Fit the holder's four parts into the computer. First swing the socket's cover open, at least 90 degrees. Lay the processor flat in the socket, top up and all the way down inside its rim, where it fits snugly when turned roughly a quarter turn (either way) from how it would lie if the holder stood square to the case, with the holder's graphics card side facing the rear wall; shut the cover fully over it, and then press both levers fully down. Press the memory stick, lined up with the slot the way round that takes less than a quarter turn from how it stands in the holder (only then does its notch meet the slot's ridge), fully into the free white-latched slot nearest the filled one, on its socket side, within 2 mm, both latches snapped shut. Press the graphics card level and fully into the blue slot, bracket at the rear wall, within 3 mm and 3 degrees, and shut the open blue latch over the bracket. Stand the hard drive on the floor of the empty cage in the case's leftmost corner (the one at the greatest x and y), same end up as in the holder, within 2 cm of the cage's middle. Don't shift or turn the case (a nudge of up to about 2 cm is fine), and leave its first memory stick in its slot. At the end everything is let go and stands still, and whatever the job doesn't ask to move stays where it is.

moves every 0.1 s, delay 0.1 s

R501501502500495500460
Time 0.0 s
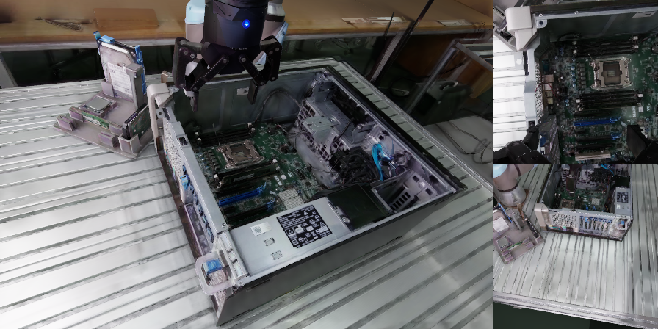C548 R504570335500600505593499536090

R503503504500489500460
R507506509499474499460
R510508512499463499470
R515511517499449499487
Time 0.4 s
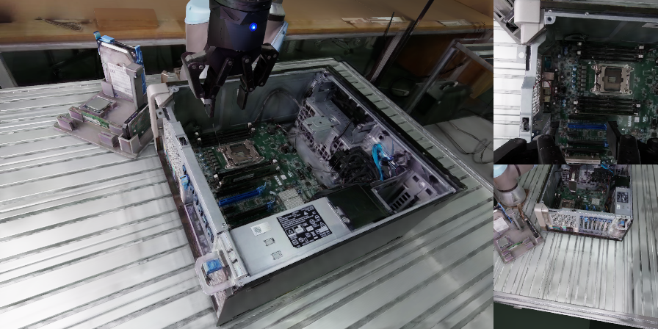C548 R506572337499600504584498554050

R517513520499441499492
R518514522498435498500
R517514522498435498500
R518515521498435498500
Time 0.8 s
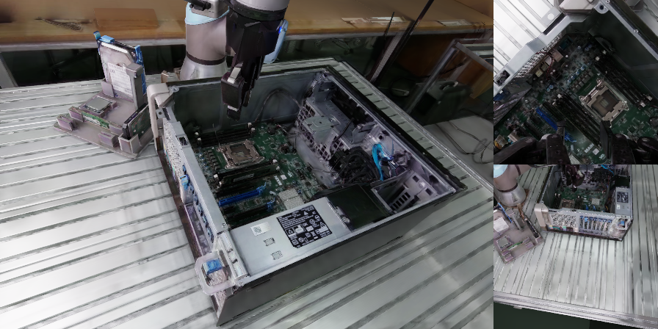C548 R513578345499600502513498599039

R517516521498435498500
R516518519498435498500
R515520518498435498500
R514522516499435498500
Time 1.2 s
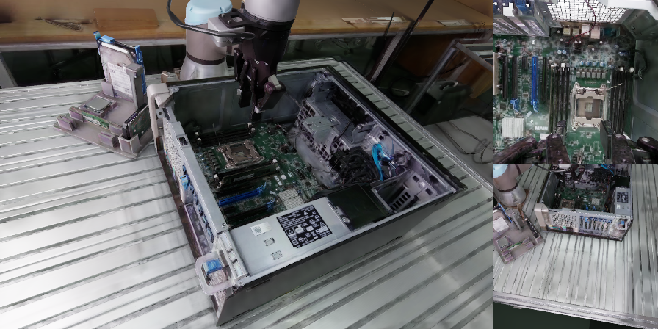C548 R518584352501600500443501582039

R513522515499435497500
R512522514499436497500
R512522514499437496500
R511522513499445497500
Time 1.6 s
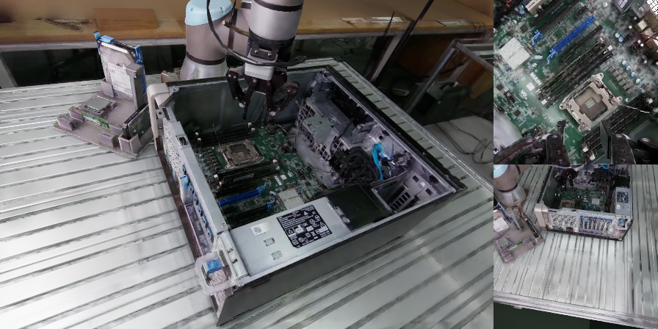C548 R522592358505600501401505513039

R510523511499452497500
R506531507499470499500
R504537504499483499500
R501532502500495500500
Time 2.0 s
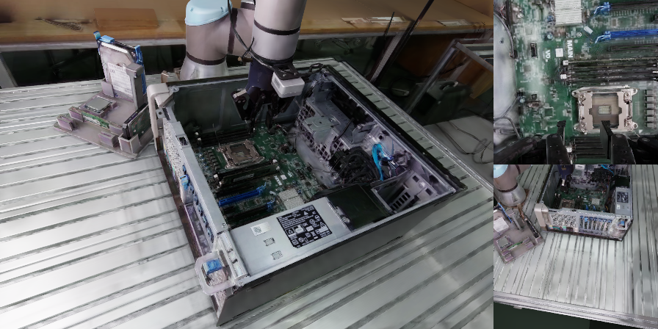C548 R525602361507600503409507460039

R501521501
R500509500
R500504500
hold
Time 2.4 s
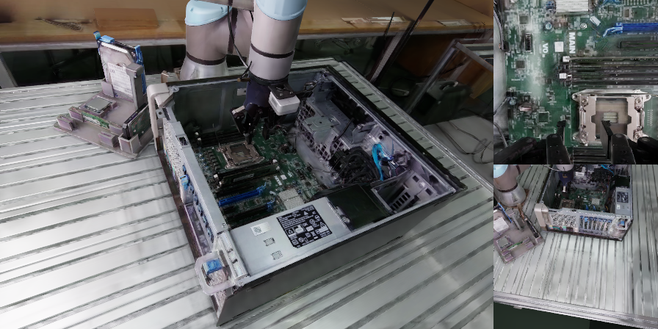C548 R526609362507600504410508457039

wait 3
R500506499
R501511499
R502516499
R502517499500501500500
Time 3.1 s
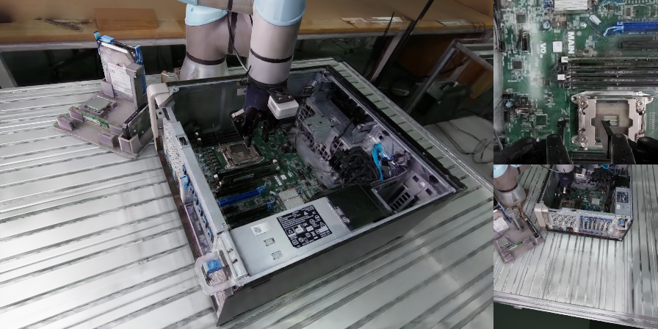C548 R526612361507600503410507457039

R502514500
R502510500
R503504501
R503503501
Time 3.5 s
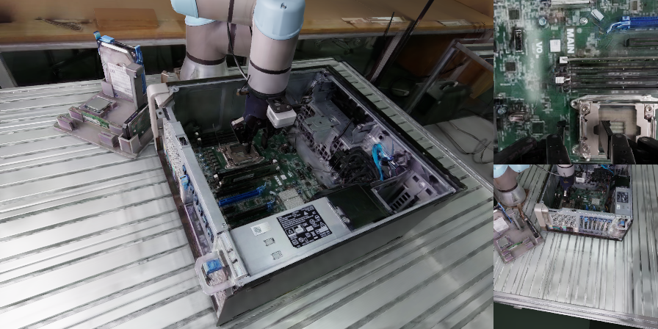C548 R526617361507600503410507458039

R503501502
R503500501
R502498501
R502497501
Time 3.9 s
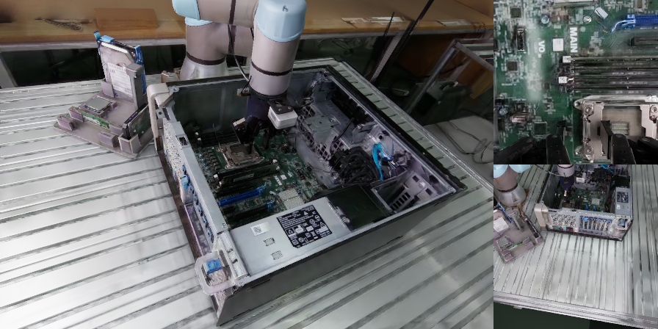C548 R527617362506600503409507458040

R503495501
R504494501
R505493501
R506494502
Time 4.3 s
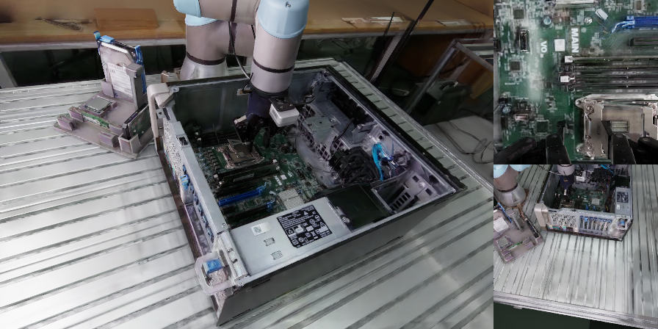C548 R528615362506600503409507458040

R505493502
R504492501
R501485500
R498478497
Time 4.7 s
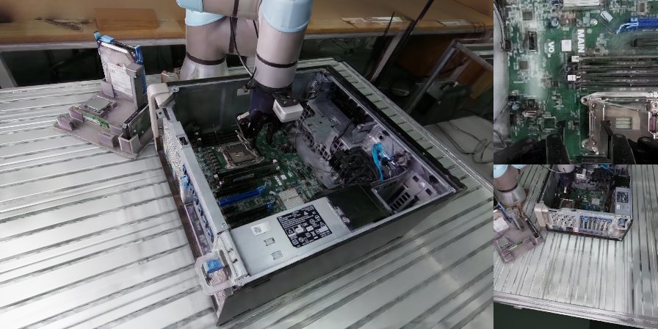C548 R529613363506600504410507458040

R493466495498500502500
R490460494498500503500
R478468489497500504500
R469483485498500504500
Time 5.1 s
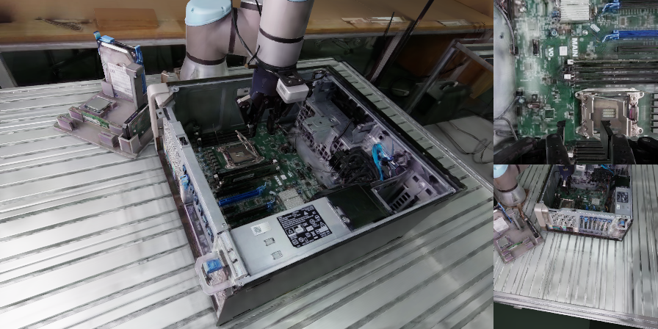C548 R526601361504600502409504458040

R469504485498501503500
R477514488
R490523495
R498523499
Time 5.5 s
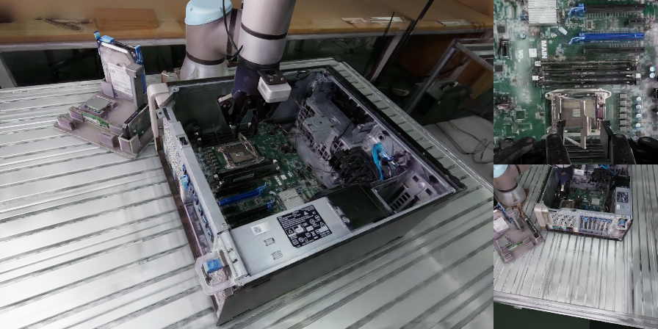C548 R516603357501600500409501458040

R510511505
R518499508
R523488510
R523485509
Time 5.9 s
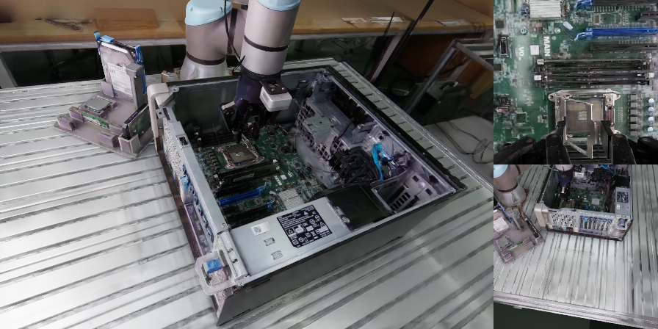C548 R520606359501600500409501459040

R523485510
R524487510
R525492511
R525496510
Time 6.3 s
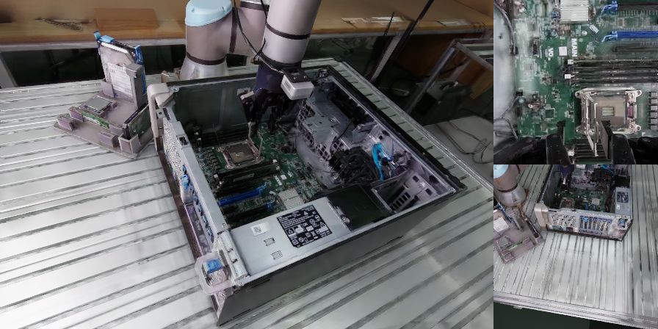C548 R529602363501600500409501458040

R520500508
R515501505
R507500502
R504499501
